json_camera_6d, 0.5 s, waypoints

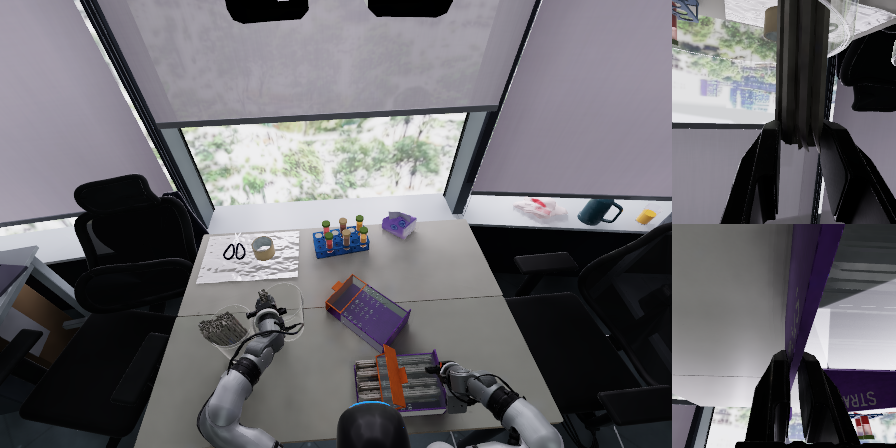R 298 419 892, -1 28 96, -100 6 -2, 5. L -208 216 897, -30 -35 89, -93 33 -18, 20. Camera 1020, -3 -69 -72
{"right": {"position": [0.298, 0.419, 0.892], "rotation": [0.066, 0.957, -0.281, -0.998, 0.061, -0.023], "gripper": 0.005}, "left": {"position": [-0.208, 0.216, 0.897], "rotation": [0.235, 0.877, 0.420, -0.925, 0.334, -0.180], "gripper": 0.020}}

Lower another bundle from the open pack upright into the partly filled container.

{"right": {"position": [0.301, 0.419, 0.892], "rotation": [0.068, 0.955, -0.290, -0.998, 0.064, -0.022], "gripper": 0.000}, "left": {"position": [-0.177, 0.247, 0.839], "rotation": [0.477, 0.838, 0.265, -0.826, 0.531, -0.191], "gripper": 0.021}}
